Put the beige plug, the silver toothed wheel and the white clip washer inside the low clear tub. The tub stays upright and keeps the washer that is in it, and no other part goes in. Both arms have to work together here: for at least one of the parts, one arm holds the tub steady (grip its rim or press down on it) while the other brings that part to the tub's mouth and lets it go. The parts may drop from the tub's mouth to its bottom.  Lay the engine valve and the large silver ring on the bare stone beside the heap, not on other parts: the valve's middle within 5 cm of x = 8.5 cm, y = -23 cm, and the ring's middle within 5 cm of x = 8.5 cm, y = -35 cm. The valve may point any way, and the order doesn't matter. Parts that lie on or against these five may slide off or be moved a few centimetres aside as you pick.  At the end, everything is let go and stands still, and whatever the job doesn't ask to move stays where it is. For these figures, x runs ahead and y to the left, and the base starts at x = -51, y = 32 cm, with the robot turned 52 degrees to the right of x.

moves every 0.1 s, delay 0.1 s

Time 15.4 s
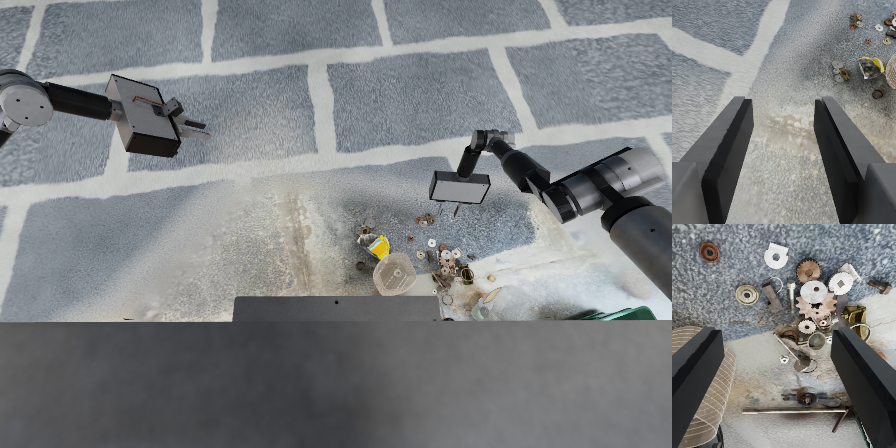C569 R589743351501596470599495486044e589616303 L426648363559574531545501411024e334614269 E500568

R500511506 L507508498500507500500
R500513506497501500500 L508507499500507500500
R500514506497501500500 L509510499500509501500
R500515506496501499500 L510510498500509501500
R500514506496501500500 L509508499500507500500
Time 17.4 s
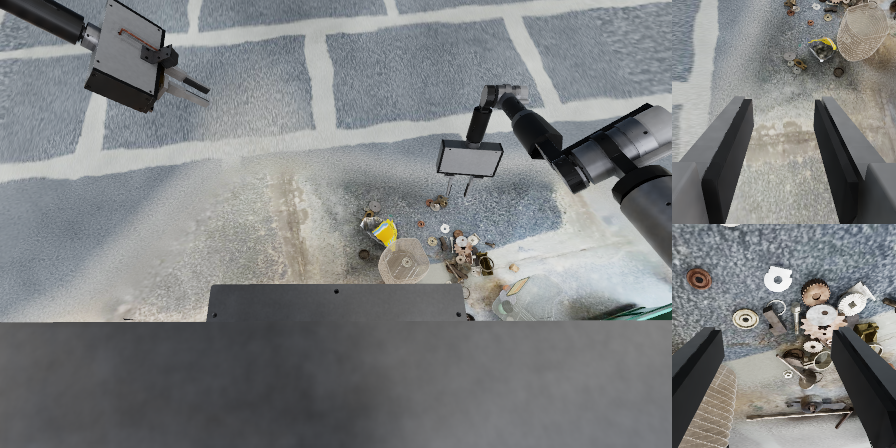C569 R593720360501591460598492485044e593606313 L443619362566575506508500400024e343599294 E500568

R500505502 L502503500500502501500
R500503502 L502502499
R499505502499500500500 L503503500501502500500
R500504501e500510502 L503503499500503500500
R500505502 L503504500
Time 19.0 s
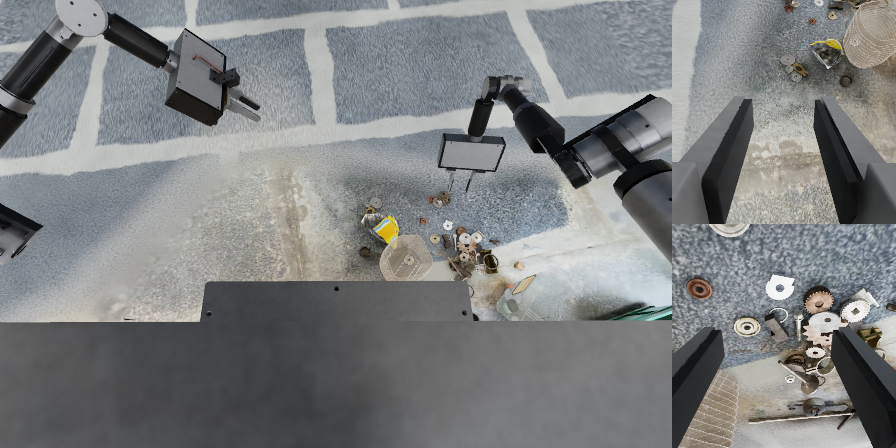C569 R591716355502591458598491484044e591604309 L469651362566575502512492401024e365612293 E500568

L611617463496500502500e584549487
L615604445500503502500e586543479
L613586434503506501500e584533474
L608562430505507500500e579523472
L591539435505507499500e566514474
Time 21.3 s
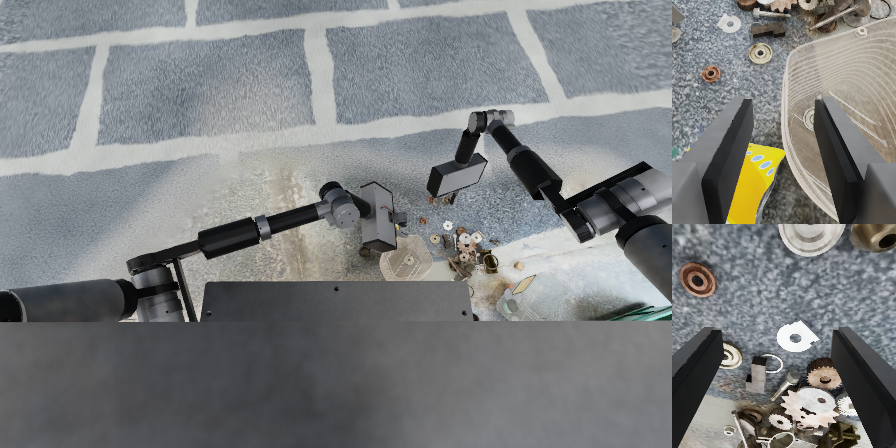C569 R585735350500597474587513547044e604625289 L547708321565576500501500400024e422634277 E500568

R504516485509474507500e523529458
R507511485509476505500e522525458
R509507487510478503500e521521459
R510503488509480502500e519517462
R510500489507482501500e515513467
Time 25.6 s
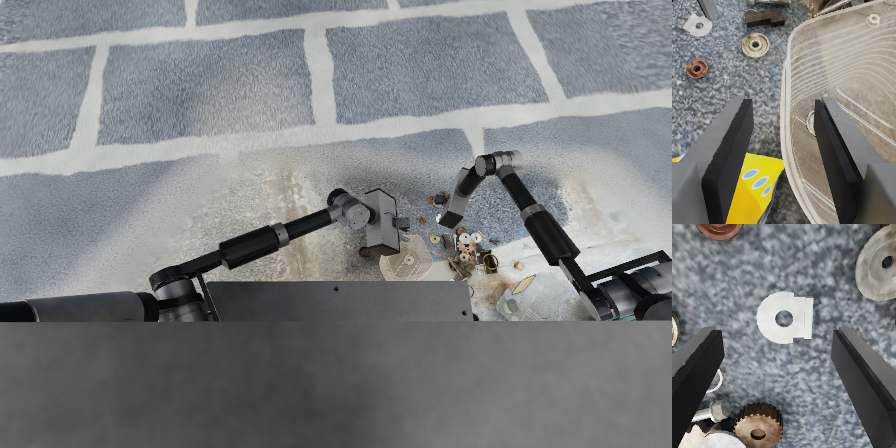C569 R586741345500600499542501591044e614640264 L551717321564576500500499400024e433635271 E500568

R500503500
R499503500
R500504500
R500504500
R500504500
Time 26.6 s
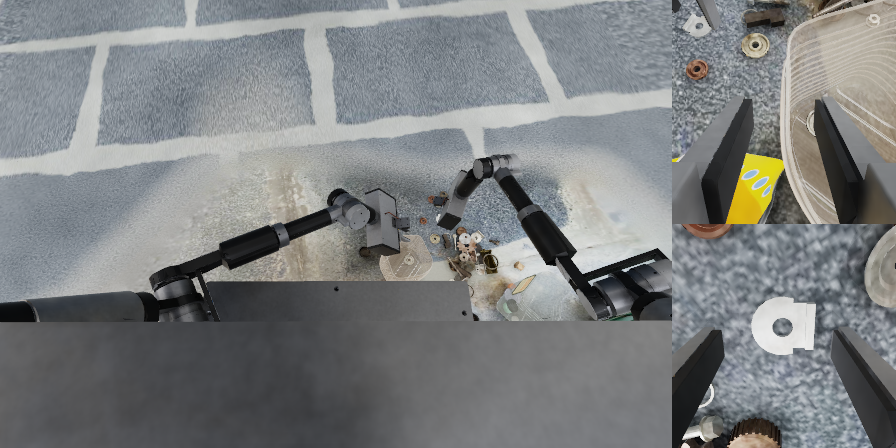C569 R586744345500600499542501591044e612640265 L551717321564576500500500400024e433635271 E500568

R500503500
R500504500
R500504500
R499503500
R499503500
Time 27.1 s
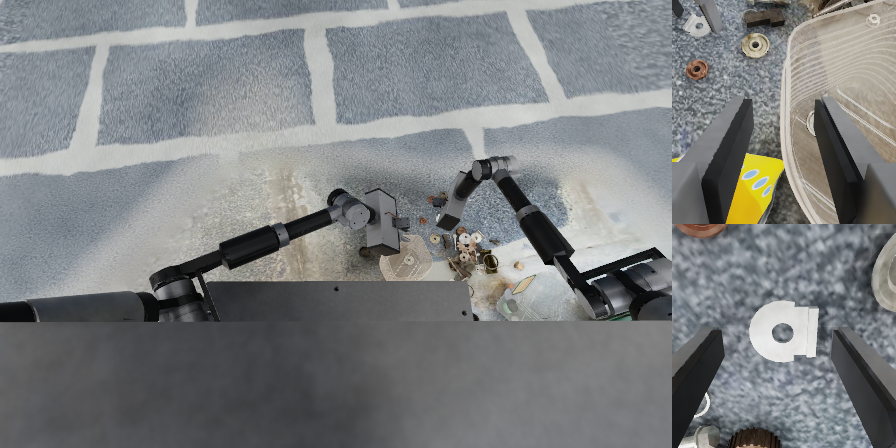C569 R586746345500600499542501591044e612640265 L551717321564576500500500400024e433635271 E500568

R500504500
R500503500
R500503500
R499503500
R499503500
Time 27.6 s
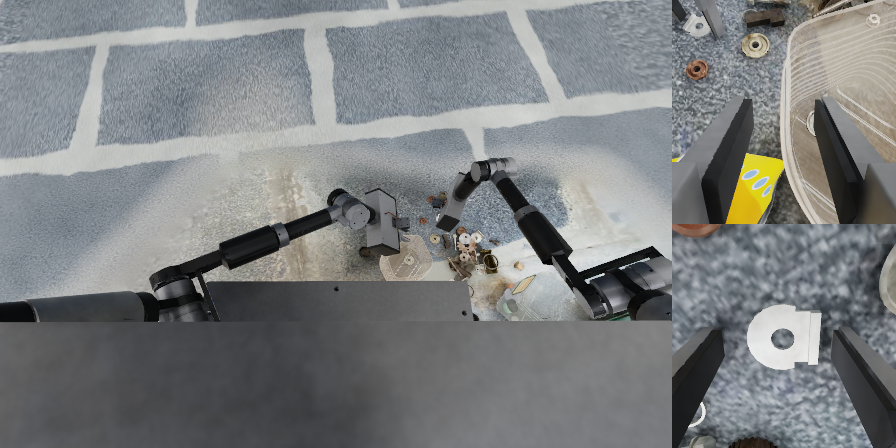C569 R586748345500600499542501591044e611640266 L551717321564576500500500400024e433635271 E500568

R500503500
R500503500
R499503500
R500500500
R500500500
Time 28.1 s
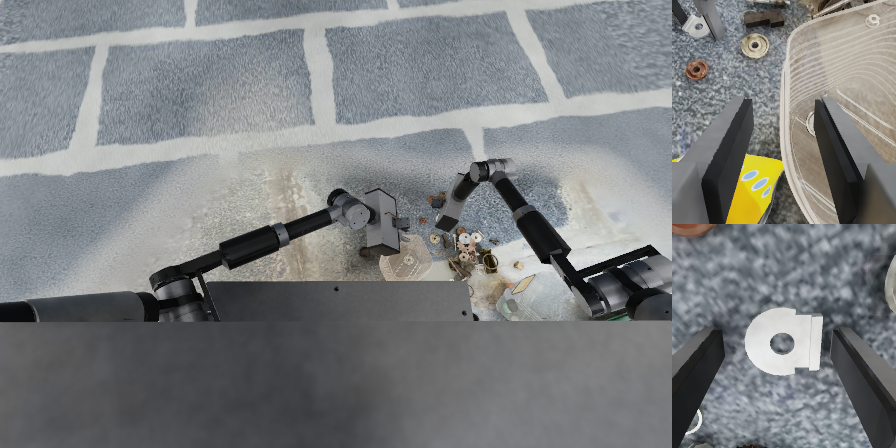C569 R586748346500600499542501591044e610640266 L551717321564576500500500400024e433635271 E500568

hold
hold
R500500500500500500495 L500500500500500500495
R500500500500500500495 L500500500500500500495
R500501500500500500494 L500500500500500500494
R500501500500500500494 L500500500500500500494
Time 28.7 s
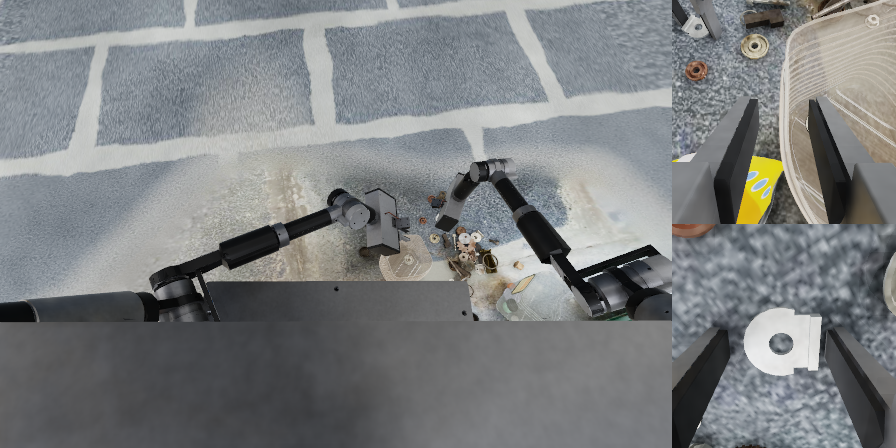C569 R586748346500600499542501591035e610640266 L551717321565576500500500400016e433635271 E500568

R500500500500500500494 L500500500500500500494
R500500500500500500494 L500501500500500500495
R500501500500500500494 L500501500500500500495
R500500500500500500494 L500500500500500500495
R500500500500500500495 L500500500500500500496
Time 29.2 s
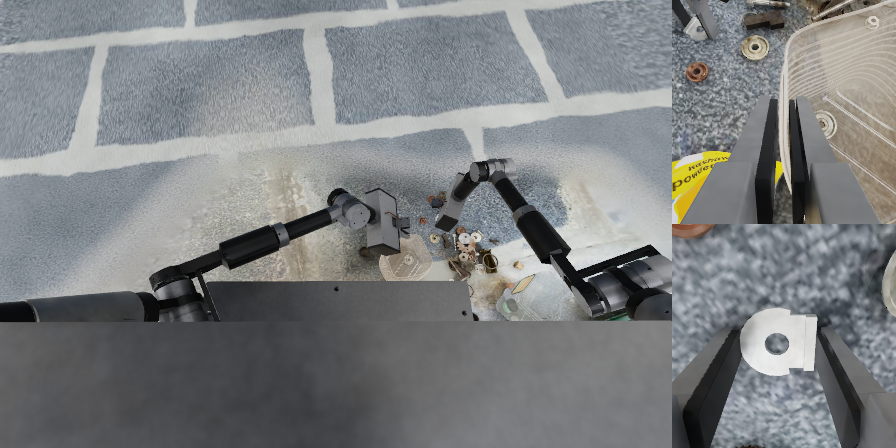C569 R586748346500600500542501591029e610640266 L551717321565576500500500400002e433635271 E500568

R500501500500500500507
hold
hold
L500501500500500500507
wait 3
R500495500
R500490500
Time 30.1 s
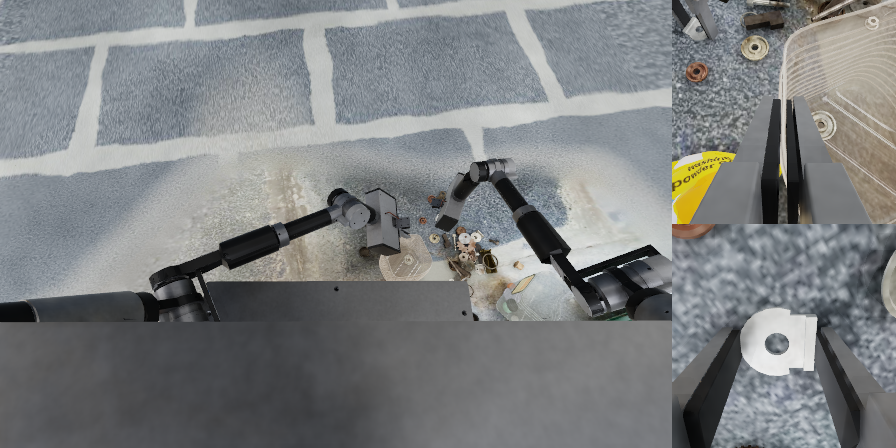C569 R586748346500600500541501591029e611640266 L551717321565576500500499400002e433635271 E500568

R500481500
R500473500
R494468492501497506500
R488463483502494512500
R485466475502493513500
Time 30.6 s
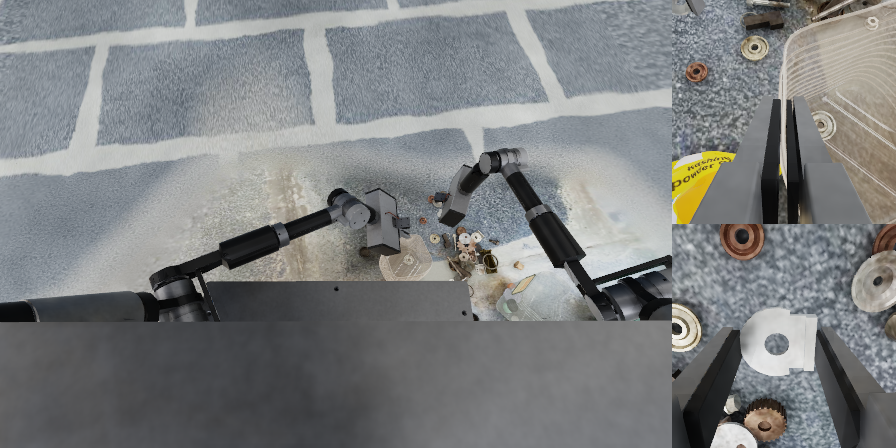C569 R582732343491600501537503593029e618641259 L551717321565576500500499400002e433635271 E500568

R482470471502493513500
R481473469502493513500
R479474468502493513500
R479474468501493513500
R479475467501493513500
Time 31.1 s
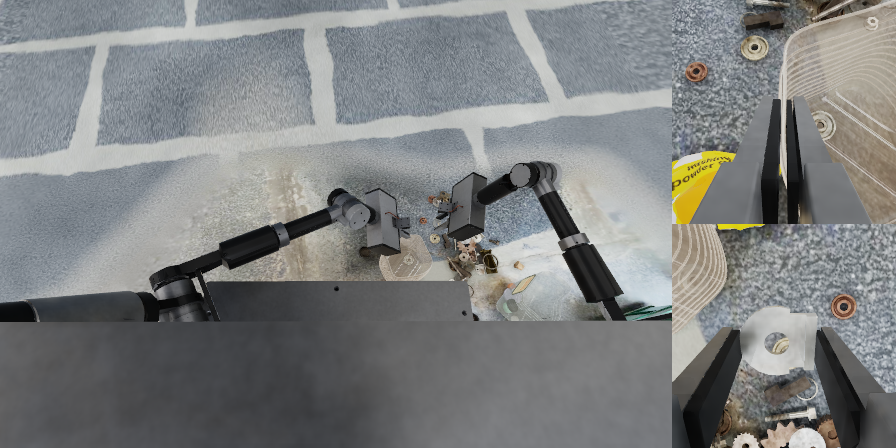C569 R571716326465594501522507597029e627643242 L551717321565576500500499400002e433635271 E500568

R479476467502493513500
R479476467502493513500
R479477467501494513500
R478477466501493513500
R486492477501496507500
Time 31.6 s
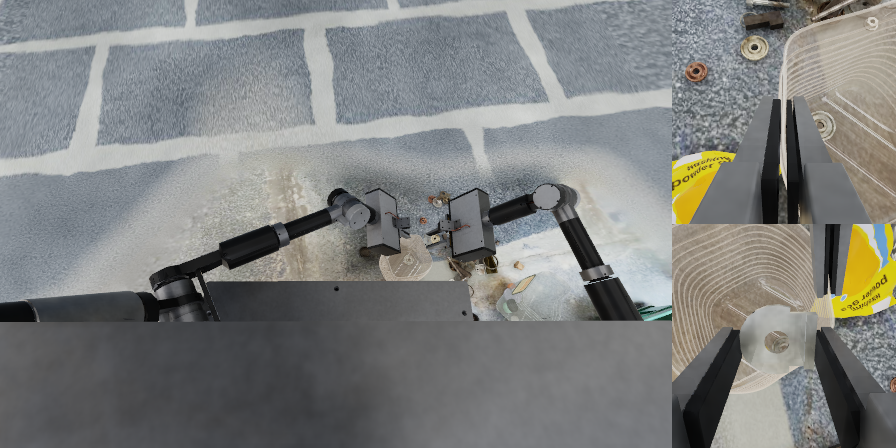C569 R558701309442582498506507600029e631644228 L551717321565576500500499400002e433635271 E500568

R494508489
R494511491
R496507494
R498508497
R499512498
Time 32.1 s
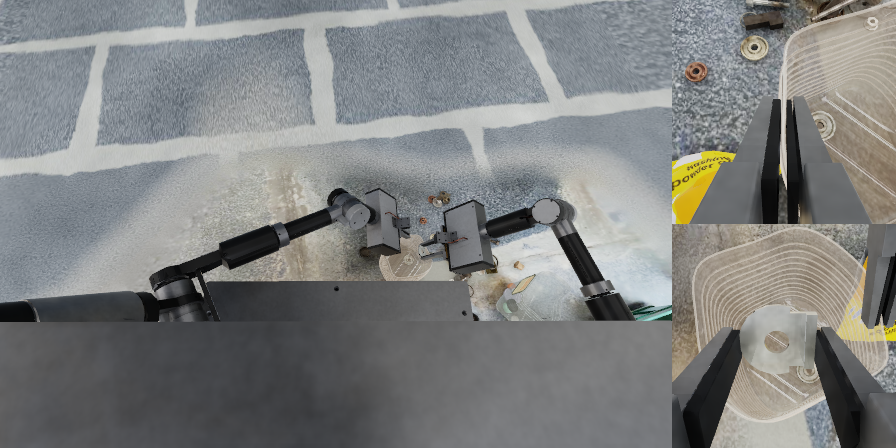C569 R556705305441581498506507600029e631644223 L551717321565576500500499400002e433635271 E500568

R498514497
R498511498
R499511499
R500513499
R500514499
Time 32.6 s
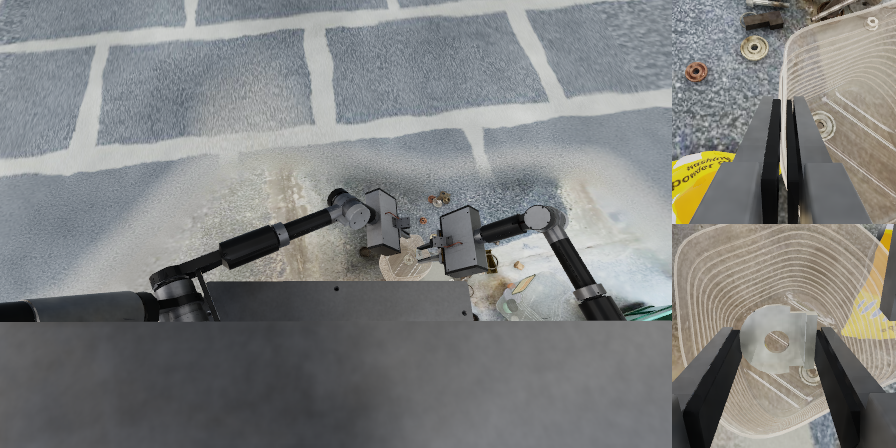C569 R555711304441581498506507600029e630644222 L551717321565576500500499400002e433635271 E500568

R500511499
R499504500500500500514
R500501500500500500514
hold
hold
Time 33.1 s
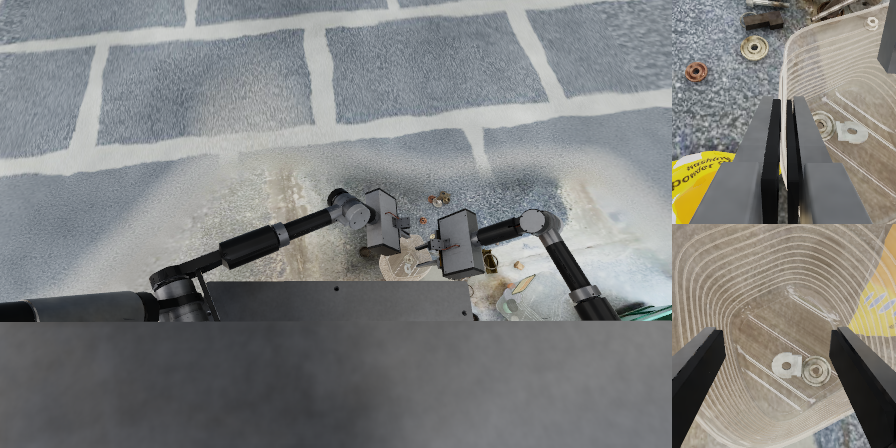C569 R555714304441581498506507600043e629644222 L551717321565576500500499400002e433635271 E500568

hold
hold
R501478502
R502455503
R520459511502495495500
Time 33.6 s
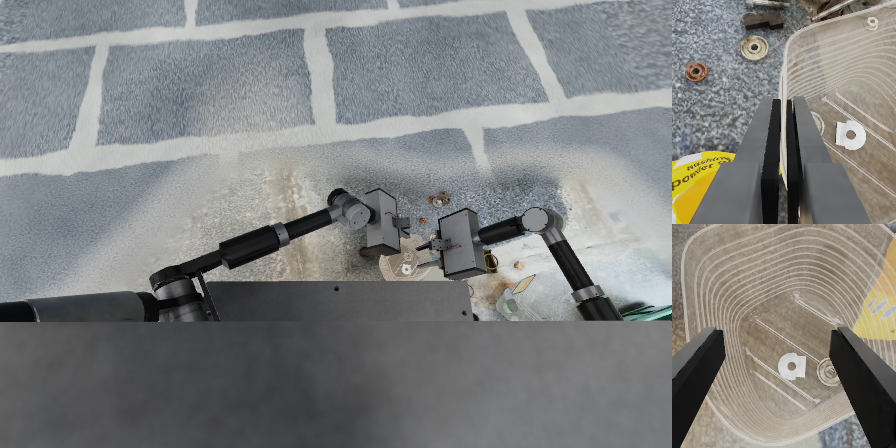C569 R555706303441581497505508600043e631644223 L551717321565576500500499400002e433635271 E500568

R537468518504490489500
R524483513503493492500
R507496507
hold
hold
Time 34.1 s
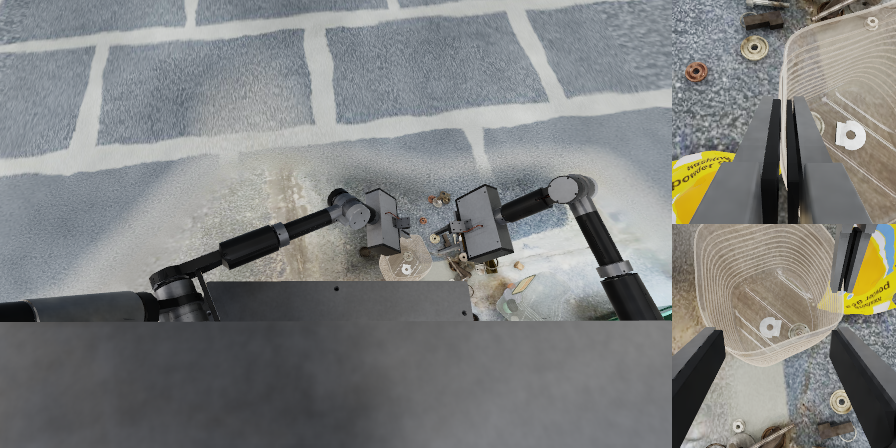C569 R565696309450586495497504600043e637641231 L551717321565576500500499400002e433635271 E500568

hold
R504507503501499499500e501500501
R516525512504495494500e503499508
R532544522507490488500e505497517
R549557528508486483500e507495524
R564562530507483479500e507494528
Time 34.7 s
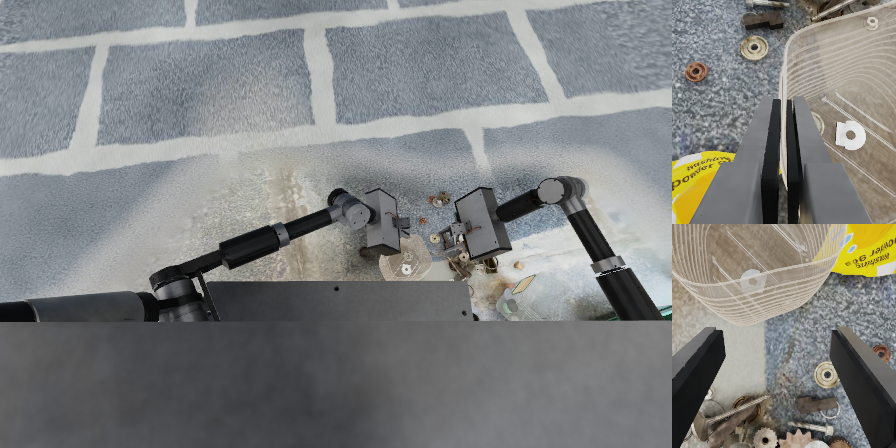C569 R578715316466594497482497598043e638640236 L551717321565576500500499400002e433635271 E500568

R574558530506481478500e507493529
R573546527505482480500e507492526
R564532521503485483500e506493520
R541519511501491489500e504495513
R515506505500497496500e502498505
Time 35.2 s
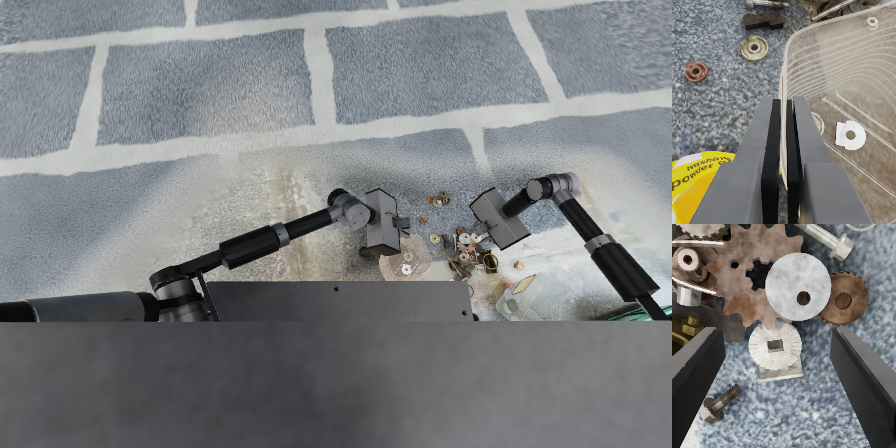C569 R612737328499600499453500588043e641637247 L551717321565576500500499400002e433635271 E500568

R503501501
hold
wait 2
R499506501
R499512501
R500514501
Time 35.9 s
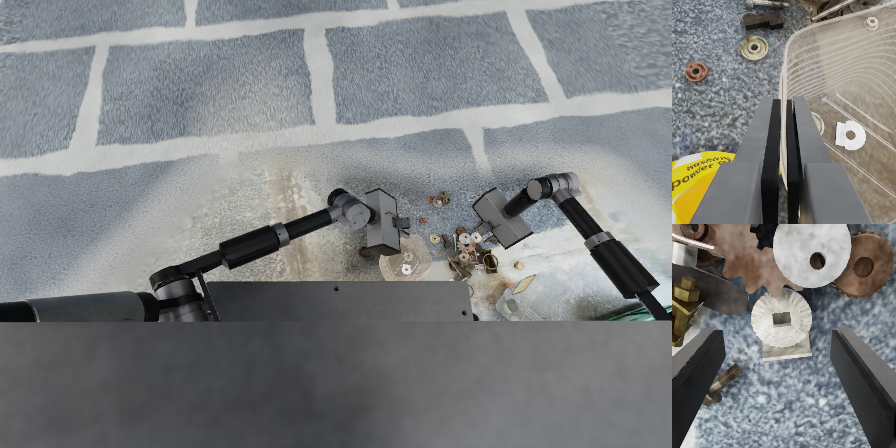C569 R612740328500600500453500588043e641637249 L551717321565576500500499400002e433635271 E500568

R499512502
R499512501
R499513500
R499510499
R500508499
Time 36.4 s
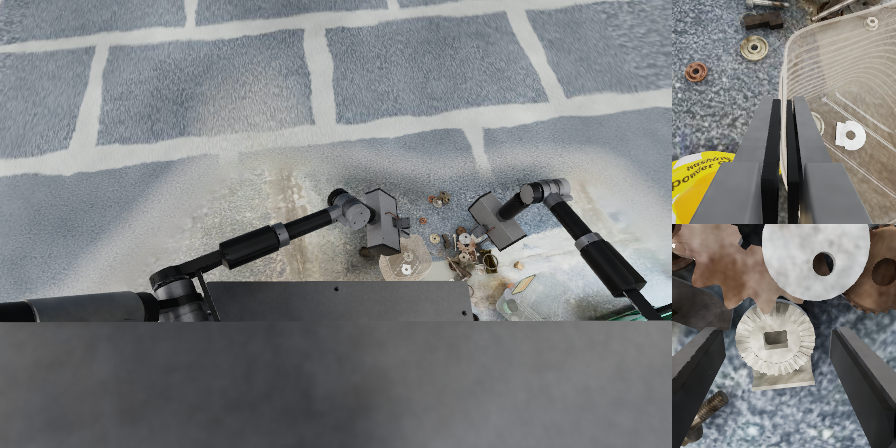C569 R612746329500600499453500588043e638638250 L551717321565576500500499400002e433635271 E500568

R500504500500500500495
R499501500500500500495
R500500500500500500494
R500501500500500500494
R500501500500500500494
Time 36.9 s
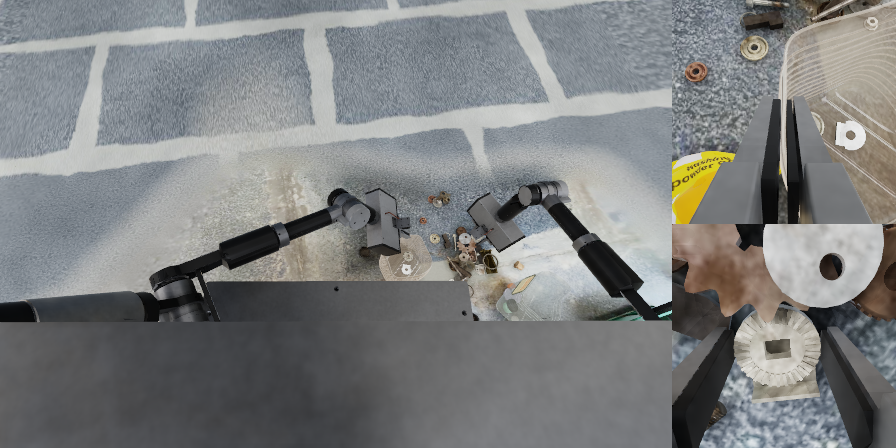C569 R612747329500600499452500588033e637638250 L551717321565576500500499400002e433635271 E500568

R500500500500500500494
R500500500500500500495
R500500500500500500495
R503500502500500500507
R506500504
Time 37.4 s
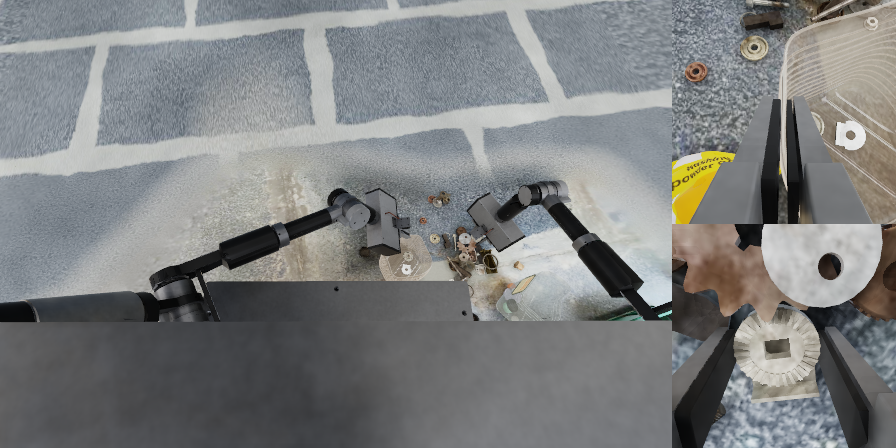C569 R612747329500600499452500588033e638638250 L551717321565576500500499400002e433635271 E500568

R505494503
R502489502
R501479501
R501471500
R501483501
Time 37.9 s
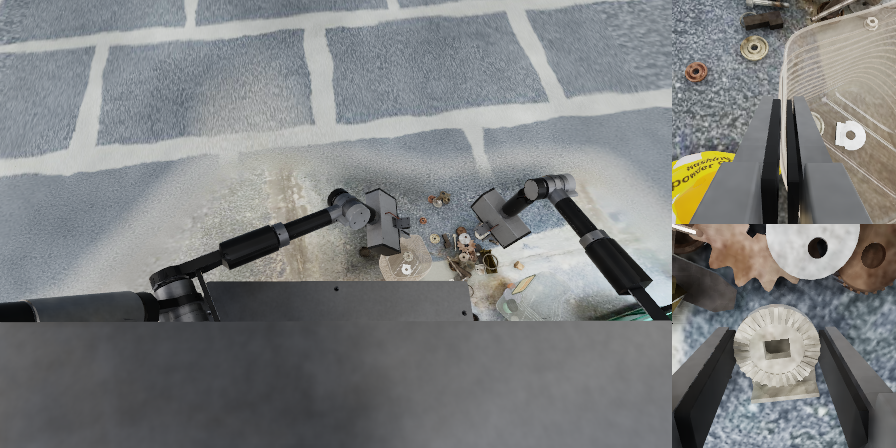C569 R614738330500600499452500587033e640637250 L551717321565576500500499400002e433635271 E500568

R501497501
hold
hold
R482488491498506503500
R464475483496513507500
R458472482495514508500
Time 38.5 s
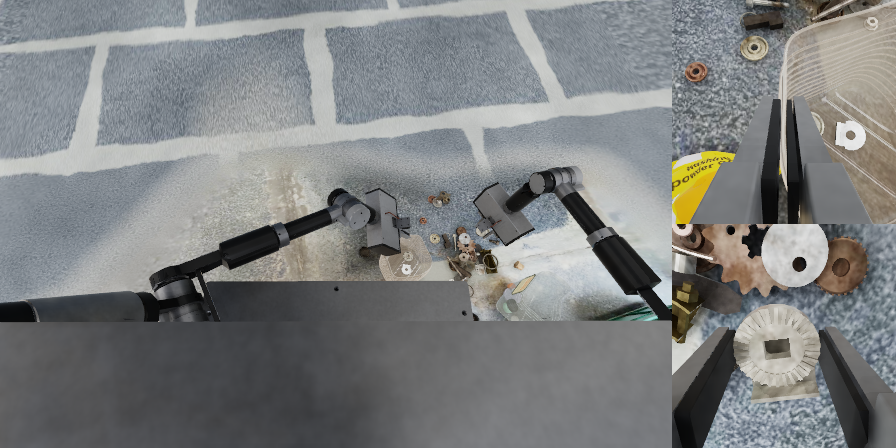C569 R607731328495600497461501592033e641637248 L551717321565576500500499400002e433635271 E500568

R458472482495514508500
R458472482496514508500
R459473481495514508500
R458474481495514508500
R458473481496514508500
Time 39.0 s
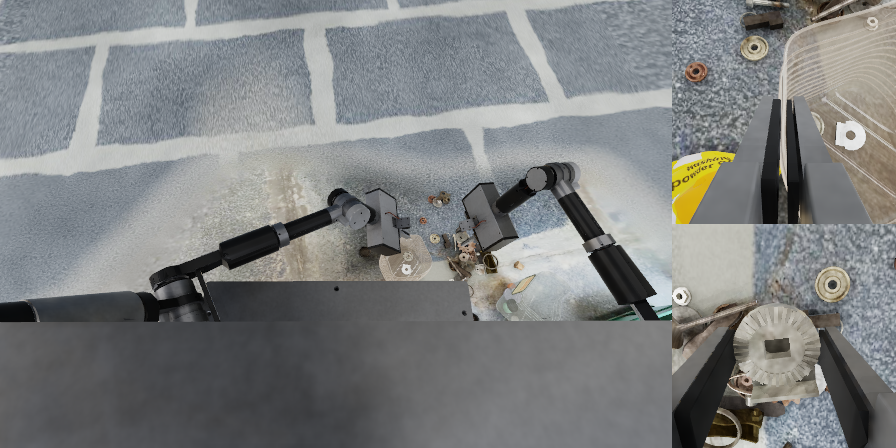C569 R584716317478597491488506599033e637640243 L551717321565576500500499400002e433635271 E500568

R458473481495514509500
R458473481495514509500
R457473480495514508500
R457473480495514508500
R472490487496511507500
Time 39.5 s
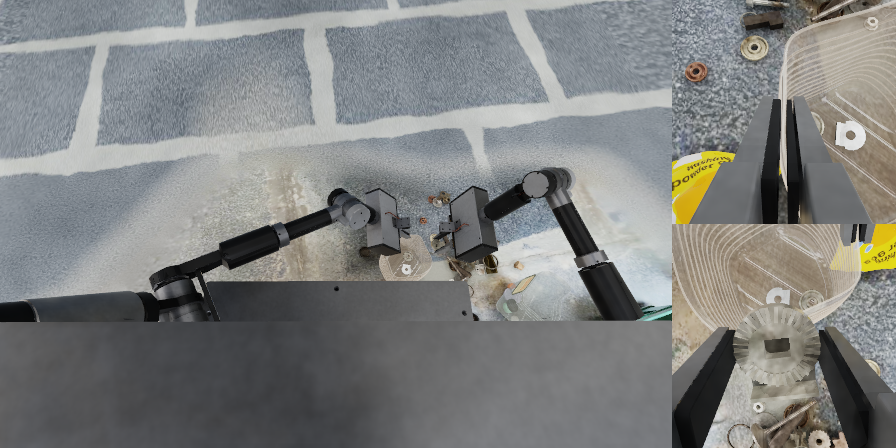C569 R561701307460591491514516598033e630644235 L551717321565576500500499400002e433635271 E500568

R487506494497508505500
R492511495497508504500
R494508496498507503500
R497509497498506503500
R497513498497507504500
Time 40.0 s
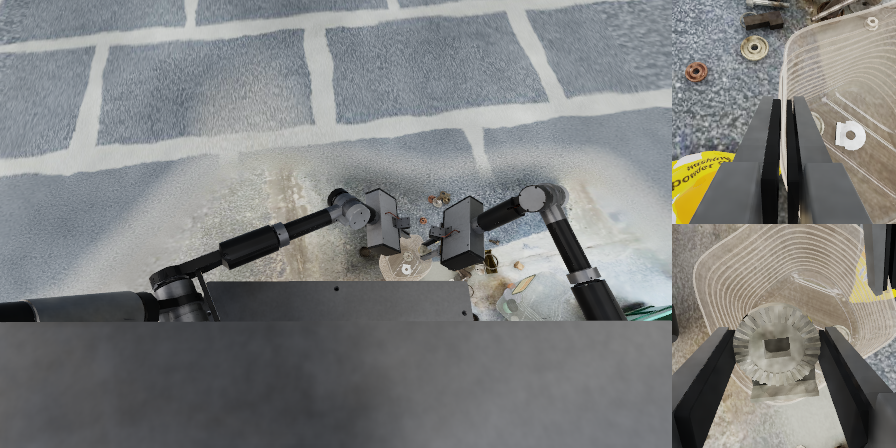C569 R556704305452588493526522594033e626645228 L551717321565576500500499400002e433635271 E500568

R498514498497508505500
R499512498497507504500
R499513498497507504500
R499514500497507504500
R500515499497507504500
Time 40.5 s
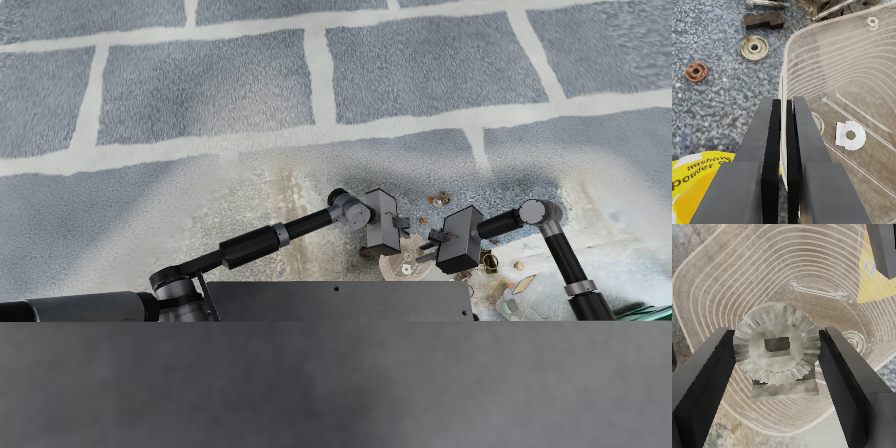C569 R555711305444583496537529588033e624646223 L551717321565576500500499400002e433635271 E500568

R500512499498507504500
R500507498499504502514
R500502499499501500513
hold
hold
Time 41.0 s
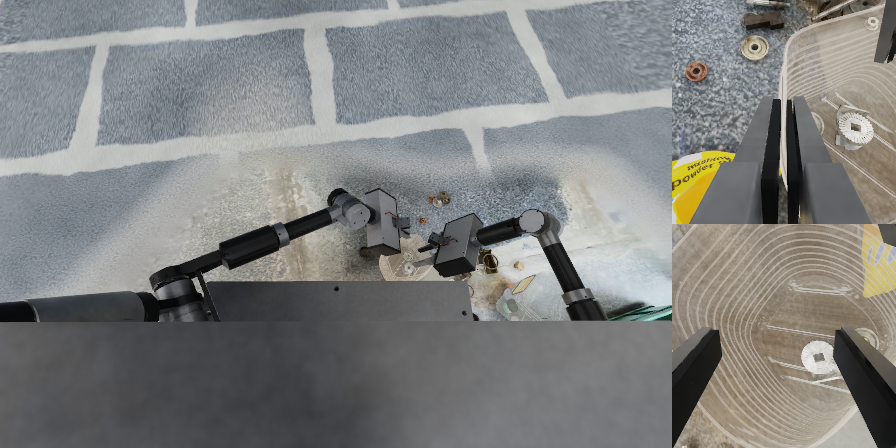C569 R555714304441581497541533585046e622646220 L551717321565576500500499400002e433635271 E500568

hold
hold
R502478501
R503455501
R523459502499501492495
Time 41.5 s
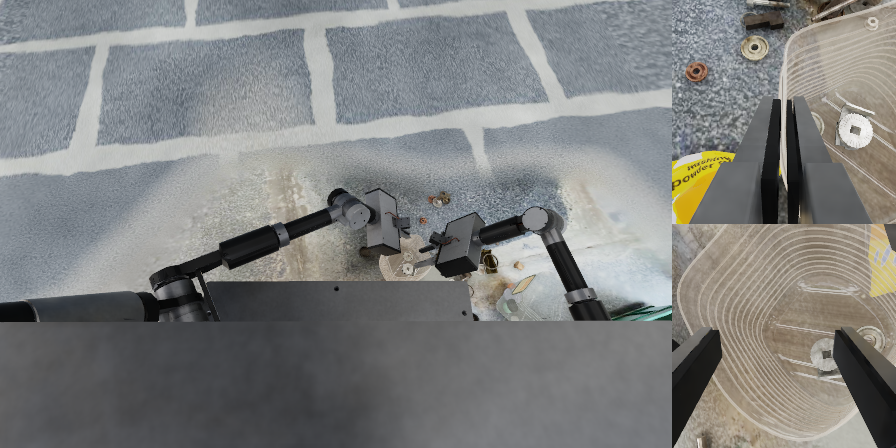C569 R555705303441581496541534584046e624646220 L551717321565576500500499400002e433635271 E500568

R541469502498502485495
R526483503499501491495
R506496503
hold
hold
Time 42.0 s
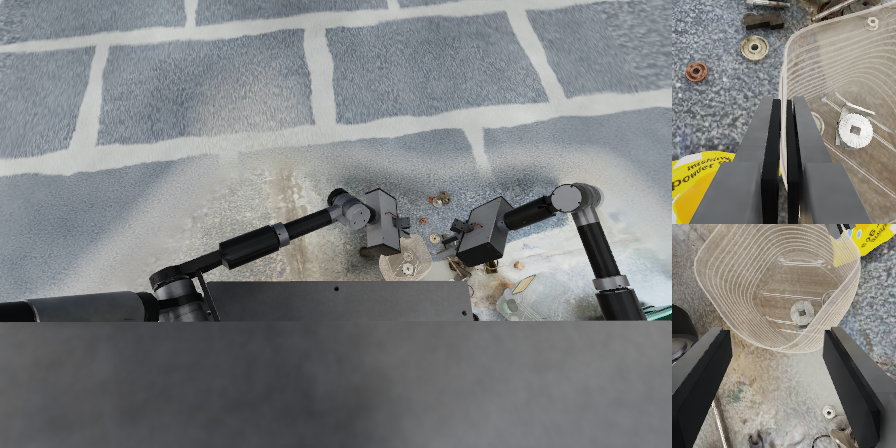C569 R566697305452588496547530583037e630644224 L551717321565576500500499400002e433635271 E500568

hold
R507508501499501497500e502500501
R528529505497502490500e507498507
R555552510495503482500e513495514
R581565510494505475500e518493519
R602566506493505471500e521491520
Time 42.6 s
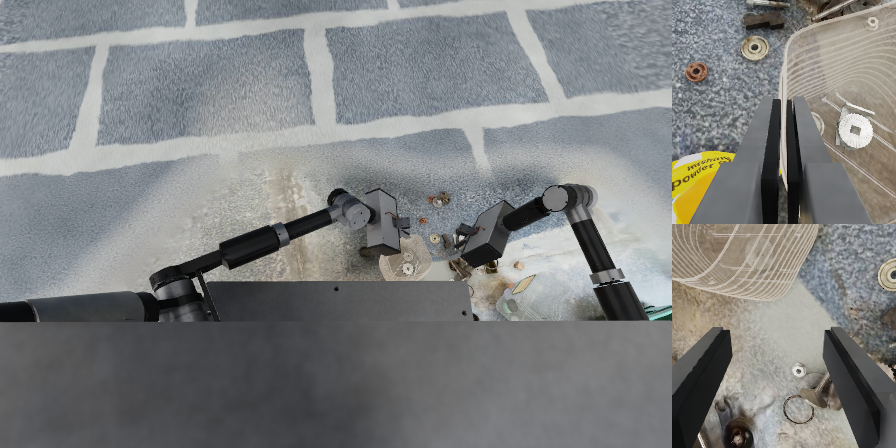C569 R588717307476597491558522579037e634642229 L551717321565576500500499400002e433635271 E500568

R613557502493504470500e521490521
R611542499494504472500e519490519
R592525497495502477500e515491515
R557512497497501486500e509494510
R522504499499501495500e504498503
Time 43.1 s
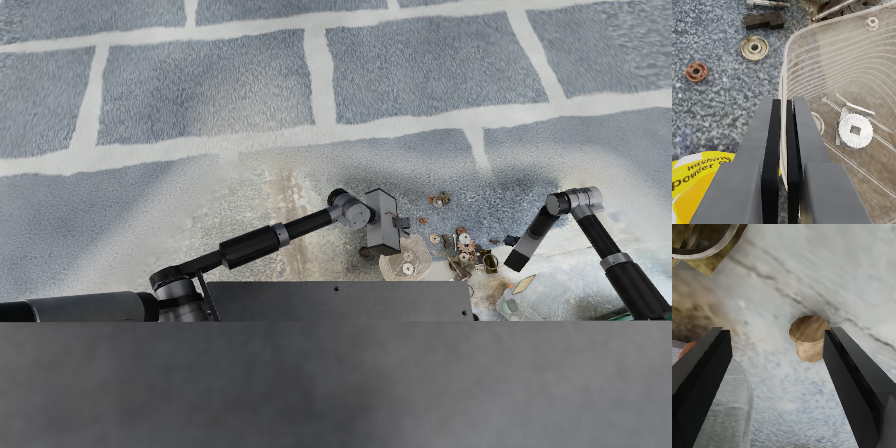C569 R639738306520596481567501574037e642638237 L551717321565576500500499400002e433635271 E500568

R504500500
hold
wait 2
R502506500500499500500
R503512499500497500500
R503514498500497500500
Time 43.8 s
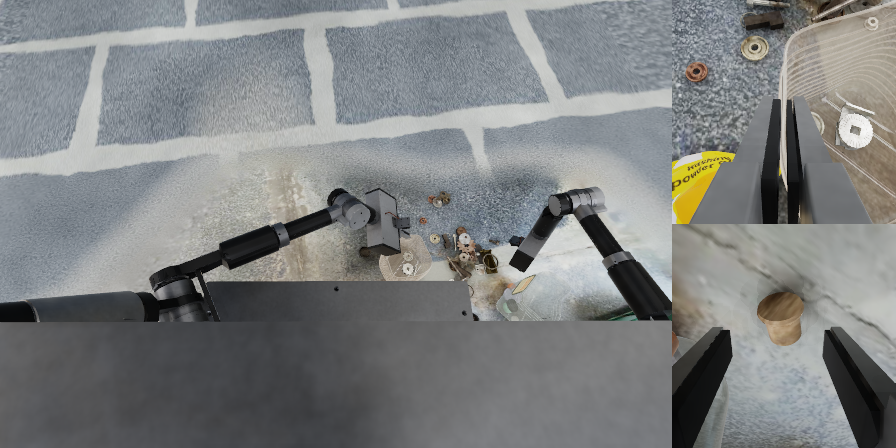C569 R640740306521596482566500575037e643638238 L551717321565576500500499400002e433635271 E500568

R503513498500498500500
R503512498
R502512497
R501507498
R501505499
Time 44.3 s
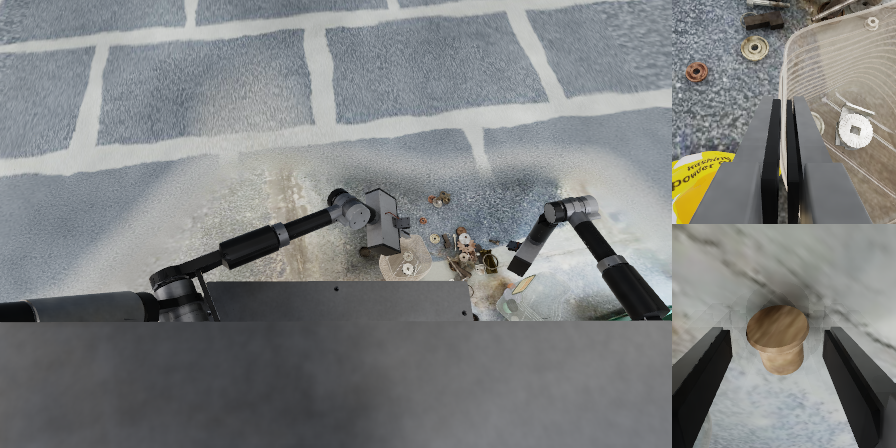C569 R642746305521596482565500576037e642638238 L551717321565576500500499400002e433635271 E500568

R501506499
R500504499500499500495
R500501500500499500495
R500500500500500500494
R500500500500500500494
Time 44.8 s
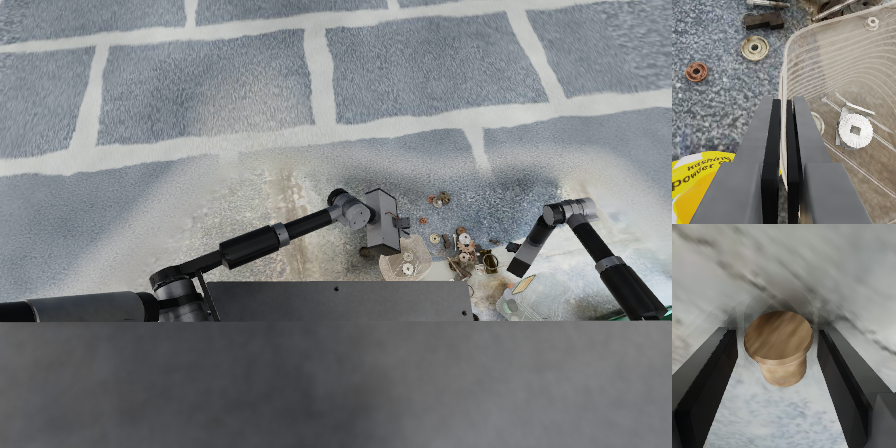C569 R642747305521596482565500576029e641638238 L551717321565576500500499400002e433635271 E500568

R500500500500500500494
R500501500500500500494
R500501500500500500494
R500500500500500500495
R500500500500500500495
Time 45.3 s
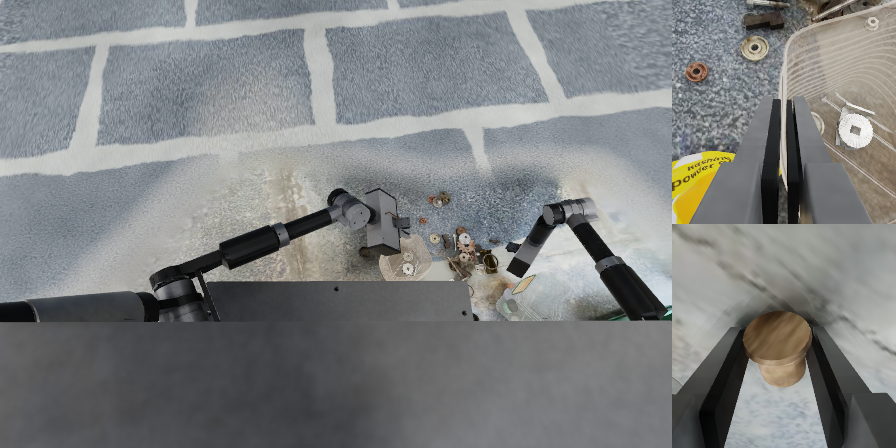C569 R642747305521596482565500576023e642638238 L551717321565576500500499400002e433635271 E500568

R499496500500500500507
R498491502
R496480504
R494470506
R497482504
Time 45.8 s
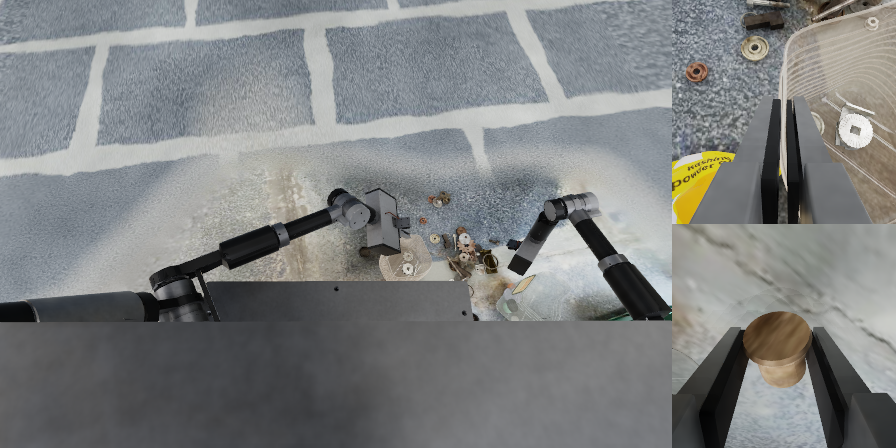C569 R640739306521596482564500577023e643638238 L551717321565576500500499400002e433635271 E500568

R500496502
hold
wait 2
R480488499499507505500
R460476498499514509500
R455473499499515509500
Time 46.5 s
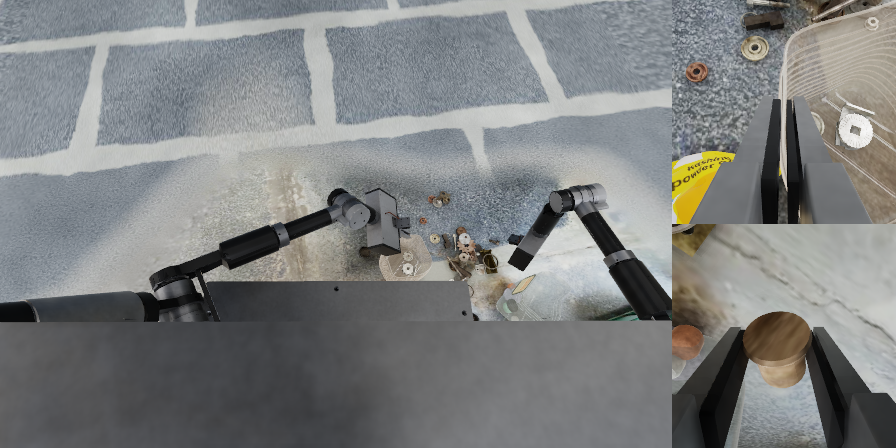C569 R632732307513597480572505569023e642638238 L551717321565576500500499400002e433635271 E500568

R455473500499515509500
R455473499499515509500
R454473499499515510500
R454473498499516510500
R454473499499516509500
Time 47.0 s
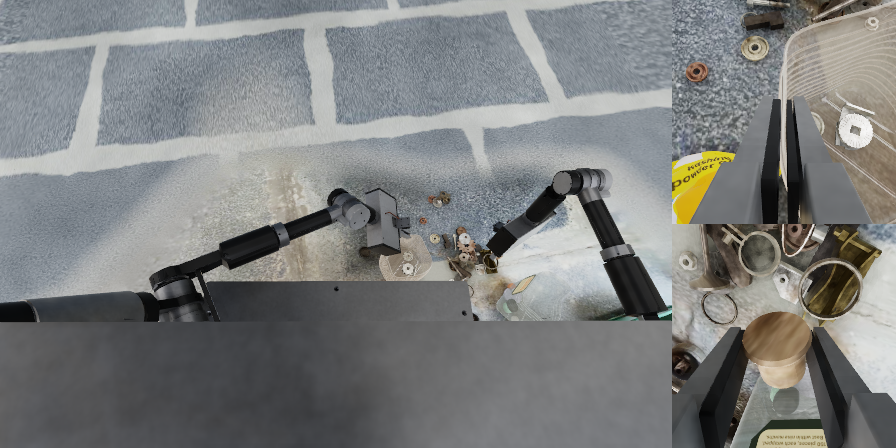C569 R607717306489597477587521544023e635641237 L551717321565576500500499400002e433635271 E500568

R454473499499515509500
R454473498499515510500
R454474498499515510500
R454474498499515510500
R454473498499515510500
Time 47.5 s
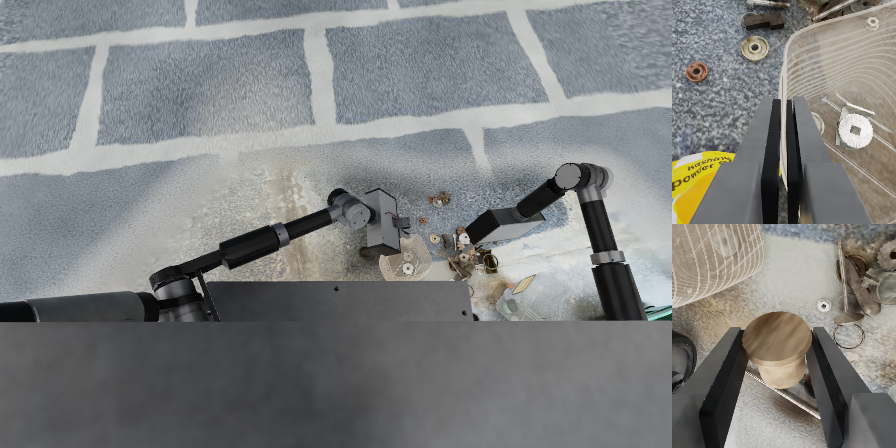C569 R582702306465592482591538516023e624645232 L551717321565576500500499400002e433635271 E500568

R454473498499515509500
R453473498499516509500
R452472497499516510500
R470490497499512508500
R487507499499509506500
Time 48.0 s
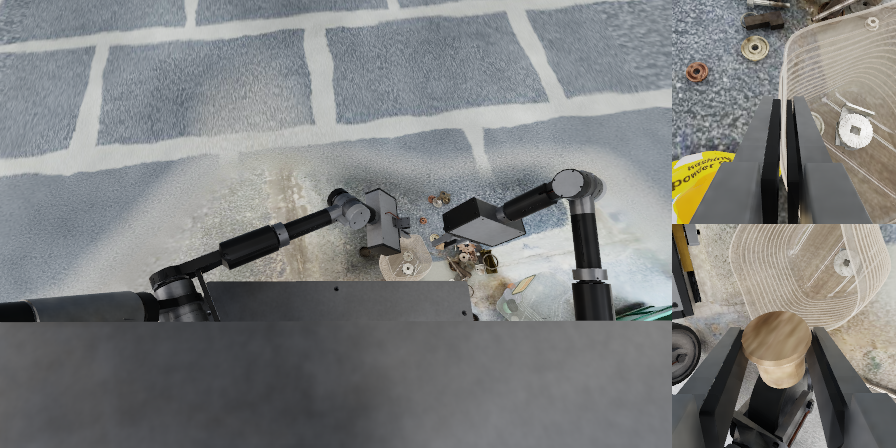C569 R559689305446584493584553490023e611648225 L551717321565576500500499400002e433635271 E500568

R493512498499509506500
R493509498499507505500
R496511498499503502500
R498513499
R498514499
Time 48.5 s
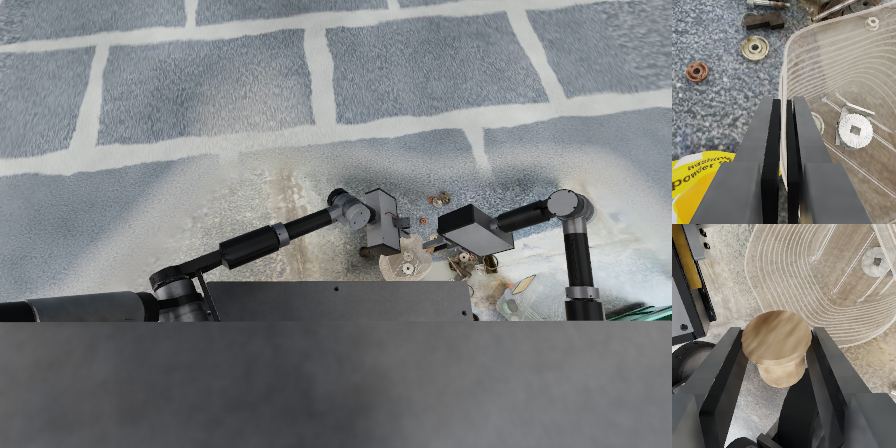C569 R557695305441580498579558481023e607648218 L551717321565576500500499400002e433635271 E500568

R498512500
R498512499
R498513499
R498514499
R499512500
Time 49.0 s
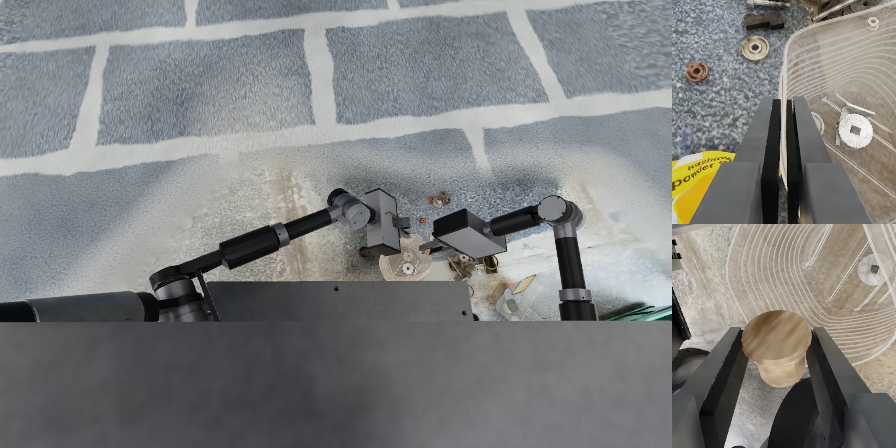C569 R556702305441580498579558481023e606648218 L551717321565576500500499400002e433635271 E500568

R499512500
R499513499
R499513499
R499512499
R500512500
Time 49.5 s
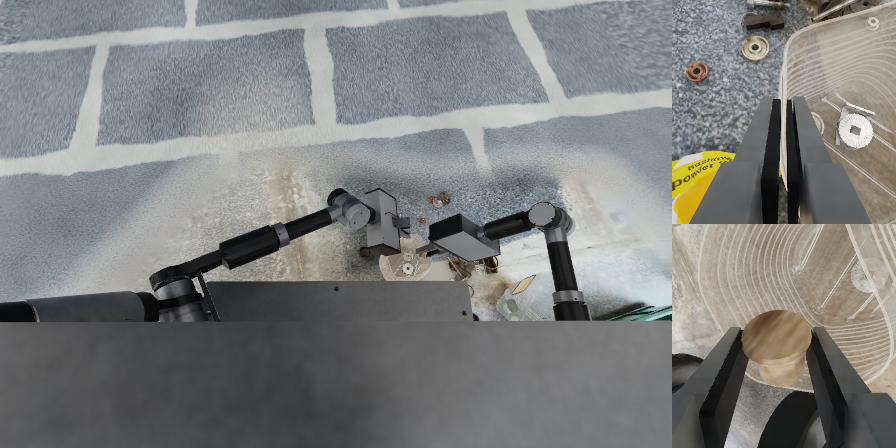C569 R556708305441580498579558481023e605648217 L551717321565576500500499400002e433635271 E500568

R500513500
R499514500
R499512499
R500506499500499500514
R500502500500499500512
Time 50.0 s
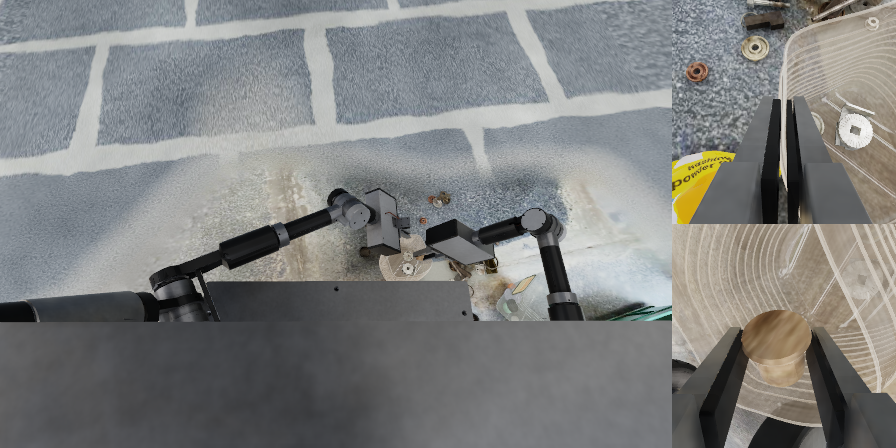C569 R556714304441580498579558481033e605649217 L551717321565576500500499400002e433635271 E500568

hold
hold
hold
hold
R502478500
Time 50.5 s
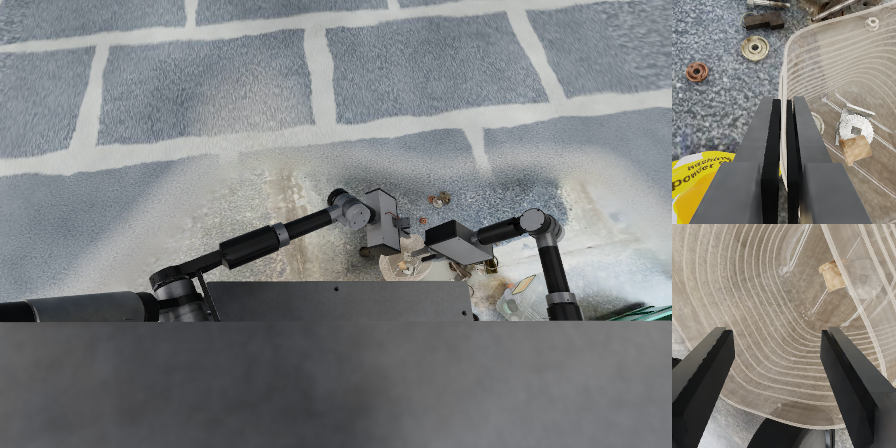C569 R555714304440580497579558481035e606648217 L551717321565576500500499400002e433635271 E500568

R504455500
R523458500504495495495
R541468498507490490495
R527485499505494493494
R506497501502499498494
